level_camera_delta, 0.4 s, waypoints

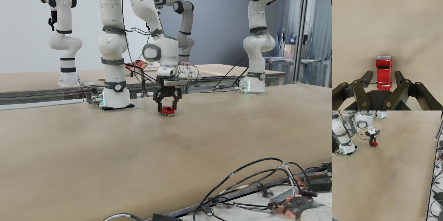R 6 356 1386, -3 100 4, -89 -1 -46, 64. Camera 376, 0 25 97, 100 0 0

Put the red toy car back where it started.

R516454495500500500501
